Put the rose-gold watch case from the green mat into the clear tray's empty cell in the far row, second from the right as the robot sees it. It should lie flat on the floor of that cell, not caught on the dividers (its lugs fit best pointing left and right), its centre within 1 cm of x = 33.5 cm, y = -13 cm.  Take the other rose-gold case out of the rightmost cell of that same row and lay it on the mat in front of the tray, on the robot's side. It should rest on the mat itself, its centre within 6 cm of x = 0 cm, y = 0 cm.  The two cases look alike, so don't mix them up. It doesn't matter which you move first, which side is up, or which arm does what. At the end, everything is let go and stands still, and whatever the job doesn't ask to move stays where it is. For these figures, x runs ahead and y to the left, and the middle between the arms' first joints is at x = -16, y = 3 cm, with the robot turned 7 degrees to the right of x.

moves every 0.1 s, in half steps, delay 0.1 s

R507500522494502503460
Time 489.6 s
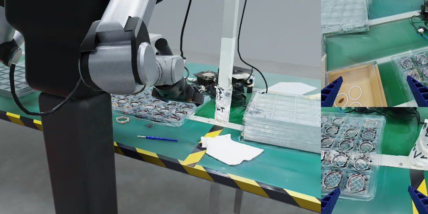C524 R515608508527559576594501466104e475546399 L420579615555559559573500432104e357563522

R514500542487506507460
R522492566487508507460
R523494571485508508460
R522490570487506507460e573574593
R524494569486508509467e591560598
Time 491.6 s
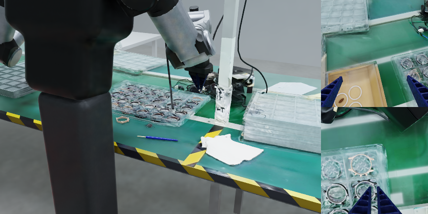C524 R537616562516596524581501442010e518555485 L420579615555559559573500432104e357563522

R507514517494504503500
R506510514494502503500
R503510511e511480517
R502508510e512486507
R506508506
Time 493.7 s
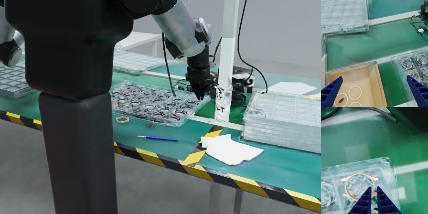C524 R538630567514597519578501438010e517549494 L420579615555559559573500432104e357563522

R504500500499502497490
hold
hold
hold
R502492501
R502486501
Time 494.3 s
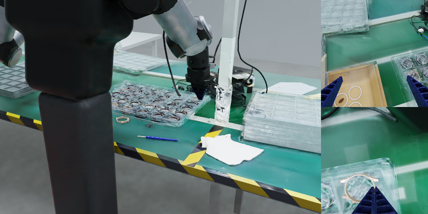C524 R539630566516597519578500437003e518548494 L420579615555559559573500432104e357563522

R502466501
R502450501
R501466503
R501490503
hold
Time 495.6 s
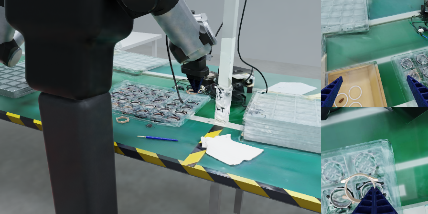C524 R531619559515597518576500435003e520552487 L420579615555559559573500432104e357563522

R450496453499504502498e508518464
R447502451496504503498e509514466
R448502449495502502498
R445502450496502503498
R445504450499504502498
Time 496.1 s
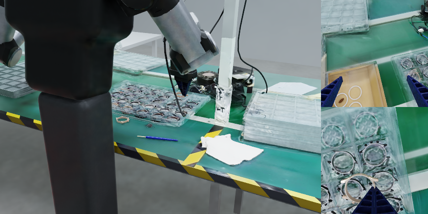C524 R517618547513598515573500432003e520558478 L420579615555559559573500432104e357563522

R445504450499504502498e503512468
R443504449498504504498e511506472
R446502449496502503498
R444504448496502503498
R445504450497504501498
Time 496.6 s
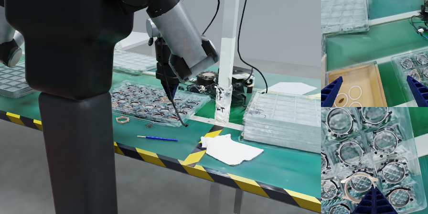C524 R503619535512598513570501429003e519561471 L420579615555559559573500432104e357563522

R443504449496504503498e509500482
R445502450498504504498e523490487
R449500450499502502498
R445500450497502501498
R446502449496504503498e517490502
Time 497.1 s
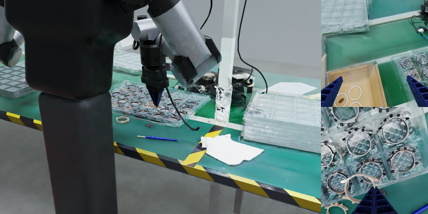C524 R489619522510599510565501424003e520561468 L420579615555559559573500432104e357563522

R448502452
R447502451499502502498
R443502449496504503498e507492513
R447510451e502494513
R449518455499500502498
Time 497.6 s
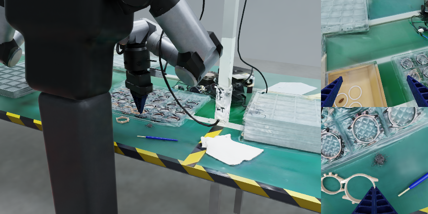C524 R476620510509599508563500422003e522560469 L420579615555559559573500432104e357563522

R455518458
R467534469e498500504
R478548477e505494507
R495534488
R498526495
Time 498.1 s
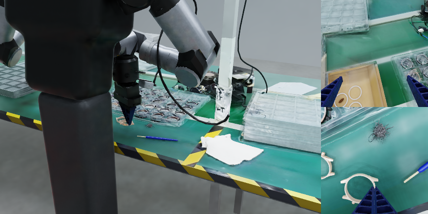C524 R468628503508599507562501422003e521561469 L420579615555559559573500432104e357563522

R500528500
R500522496e510490515
R500514496e512486520
R504506500499500497514
R501504498498500499513
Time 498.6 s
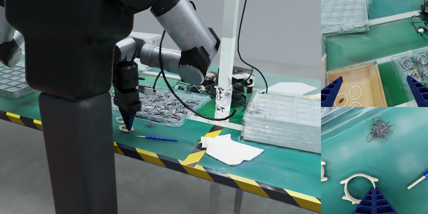C524 R468633503508599507562500422005e522560471 L420579615555559559573500432104e357563522

R499502497500500500510
R498500499
hold
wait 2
R501492498
R501486498
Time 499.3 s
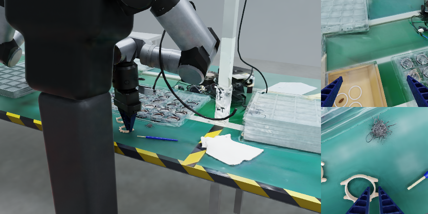C524 R468632503508599507562500422015e522559472 L420579615555559559573500432104e357563522

R500466500
R499448502e515476535
R498464504e514478533
R503490506
hold
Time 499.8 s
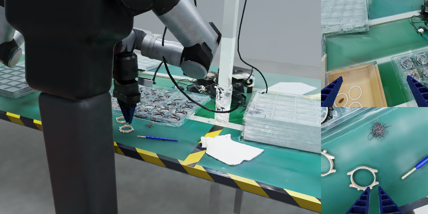C524 R468625503508599507562501421015e523557476 L420579615555559559573500432104e357563522

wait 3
R495500522502500496500
R487498545506500494500
R484498555506500492500
R490498549506500492500e482478560
R492498541506500494500e490470558
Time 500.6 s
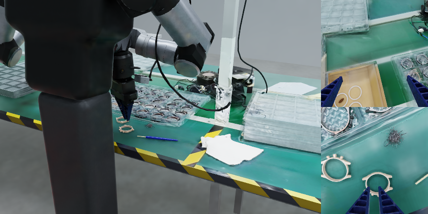C524 R465625512513599510562500421015e519556483 L420579615555559559573500432104e357563522

R496500534506498494500
R495500522
R496500516e495478531
R496500516501500498500e496472537
R500498518
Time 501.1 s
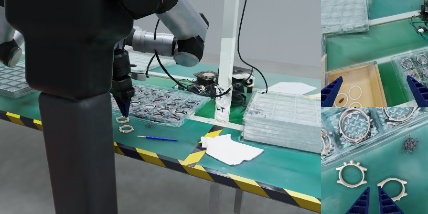C524 R464625518516598513562500422015e517551492 L420579615555559559573500432104e357563522

R496500512502500496500
R496500512
R496500512e497476528
R496498512503500499500e498470533
R501498512
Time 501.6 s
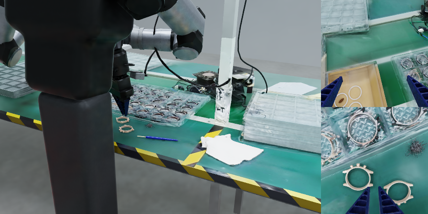C524 R463625521517598514562500422015e516547497 L420579615555559559573500432104e357563522

hold
hold
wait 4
R497512501500506500500
R495524502500510500500
R496528500498508499500
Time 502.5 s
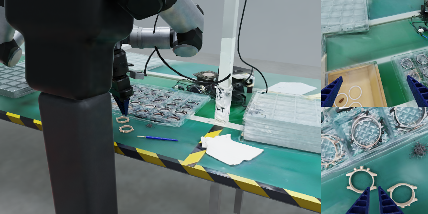C524 R462628522518597514559500419015e515546498 L420579615555559559573500432104e357563522

R498526499e493498505
R500520500e496494507
R504514502
R502512501
R502512501
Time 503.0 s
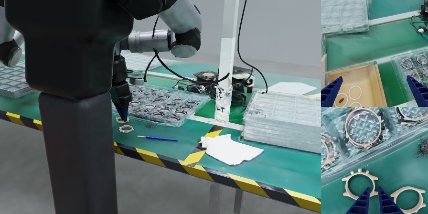C524 R462632522518597513558500419015e513547499 L420579615555559559573500432104e357563522

R499508497500502500485
R499502497500502500485
R500500500500500500495
hold
hold
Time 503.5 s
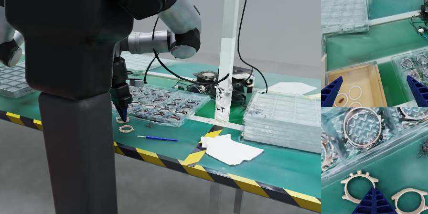C524 R462633522518597513558500419003e513546499 L420579615555559559573500432104e357563522

hold
R500494500
R500488500
R500468500
R500448500e509468521
R499464502e507474517
R502488505
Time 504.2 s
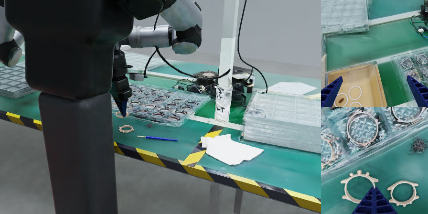C524 R462625521518597513558500419003e515543501 L420579615555559559573500432104e357563522

hold
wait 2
R514484512
R528470524500496500498
R542474540503492499498
R548484546503490499498
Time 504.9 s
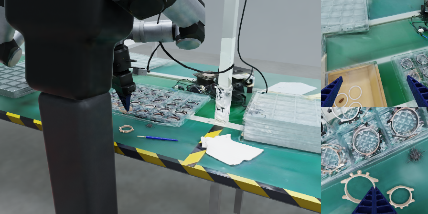C524 R467621526518597514561500421003e519539501 L420579615555559559573500432104e357563522

R551488545503490499498
R553492546503490499498
R554496547500490500498
R555498550500490500498
R555498550503490499498
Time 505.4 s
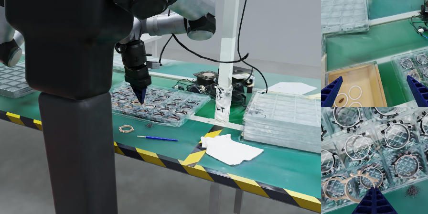C524 R481620537517597516569500428003e527532500 L420579615555559559573500432104e357563522

R556498548503490499498
R554498547501490498498
R555498550501492498498
R555498550501492498498
R558498549501490498498
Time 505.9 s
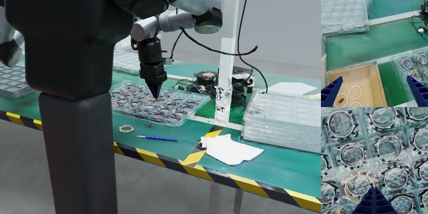C524 R495620550516597519576500436003e531528499 L420579615555559559573500432104e357563522

R556498548502490501498e508500493
R558498549502490501498e506502494
R555502545500492500498
R556500548501492498498
R555498550503490499498
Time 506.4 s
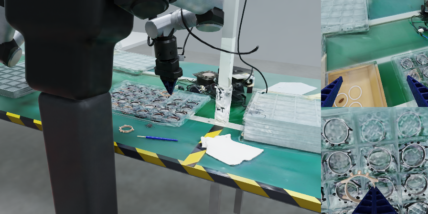C524 R509620562514597521583500445003e532527498 L420579615555559559573500432104e357563522

R551500545503492499498
R530500525
R521504520500498500498
R524508524
R528508524500498500498
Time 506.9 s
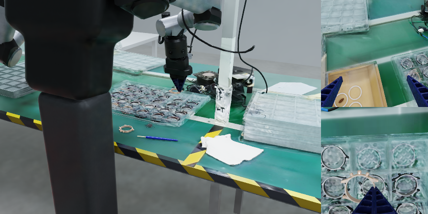C524 R518621569513597522586500449003e530526500 L420579615555559559573500432104e357563522

R522506518
R513504514
R510506512
R509506509
R508506506
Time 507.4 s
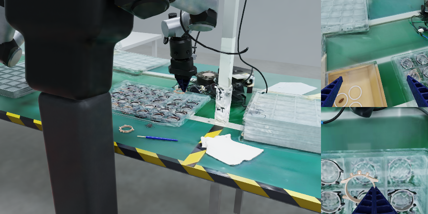C524 R522622573513597522587500450003e527527502 L420579615555559559573500432104e357563522

R505506507
R505506507
R506506506
R506506506
R501504503
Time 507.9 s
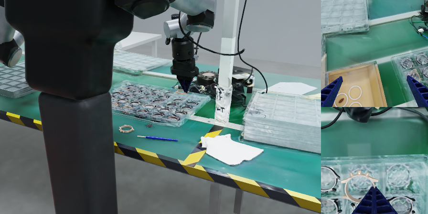C524 R524624574513597522587500450003e525528503 L420579615555559559573500432104e357563522

hold
hold
hold
R497508501
R497514501
R500520500
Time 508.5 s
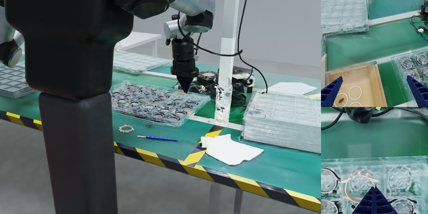C524 R524625575513597523587500450003e524529504 L420579615555559559573500432104e357563522

R503522499
R502520496
R502516496
R501512498
R504512497
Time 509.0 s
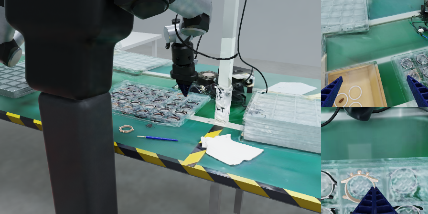C524 R523629575512597523586501450003e522531504 L420579615555559559573500432104e357563522

R504508497501498498514
R502504496501498498507
hold
hold
R504502497
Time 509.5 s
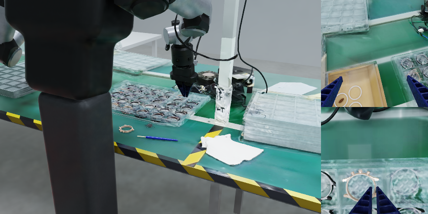C524 R523629575513596523587500451008e522531504 L420579615555559559573500432104e357563522

R504502497
hold
R500494500
R500486500
R502464501
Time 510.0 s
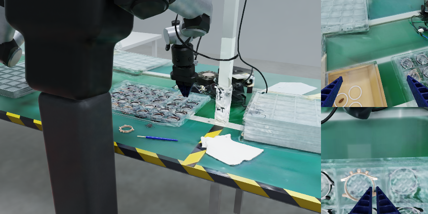C524 R524629574513597523587500450008e523530504 L420579615555559559573500432104e357563522

R500446504
R492438511500500500520
R483440516499500502520
R480452521502500501532
R480462521502500501522
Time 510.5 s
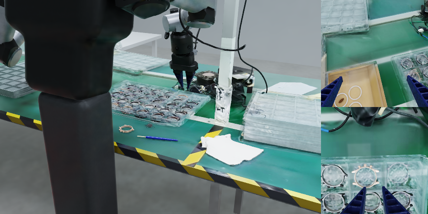C524 R522616576513597522586500450036e526525504 L420579615555559559573500432104e357563522

R486480513500498500512
R494490508
hold
hold
hold
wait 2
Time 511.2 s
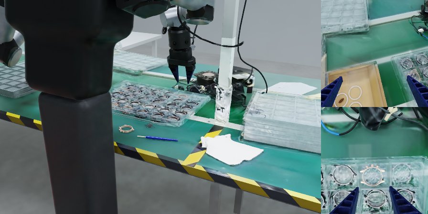C524 R521613578513597523587500450047e525523506 L420579615555559559573500432104e357563522

hold
hold
hold
hold
hold
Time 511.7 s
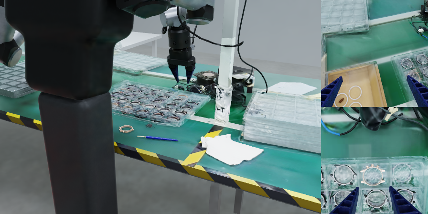C524 R520613578513597522587500451047e525523506 L420579615555559559573500432104e357563522

hold
hold
hold
hold
hold
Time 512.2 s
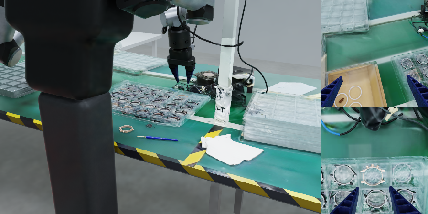C524 R520613578513597522587500451047e525523506 L420579615555559559573500432104e357563522

hold
hold
hold
hold
hold
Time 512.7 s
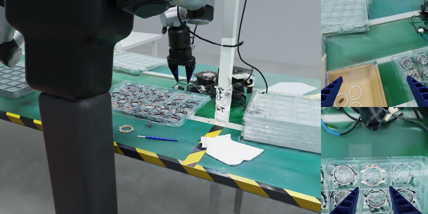C524 R520613578513597522587500451047e525523506 L420579615555559559573500432104e357563522

done
